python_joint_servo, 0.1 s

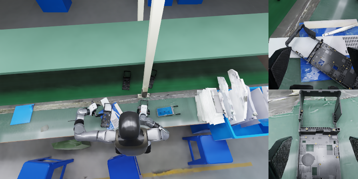R joints -14 -31 39 -35 70 28 -80, 254 -103 53, 74 -12 -66, -15 -99 1, 81. L joints -11 97 -34 17 -66 -19 -67, 239 255 129, 34 -71 -61, -90 -44 2, 81. Camera -107 -19 1131, 47 -1 -88, -3 -100 -1
right.servo_j([-0.246, -0.546, 0.688, -0.610, 1.218, 0.486, -1.392])
right.gripper.move(0.081)
left.servo_j([-0.196, 1.690, -0.594, 0.296, -1.149, -0.338, -1.165])
left.gripper.move(0.081)

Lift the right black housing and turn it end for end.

right.servo_j([-0.233, -0.547, 0.697, -0.584, 1.190, 0.468, -1.357])
right.gripper.move(0.082)
left.gripper.move(0.082)
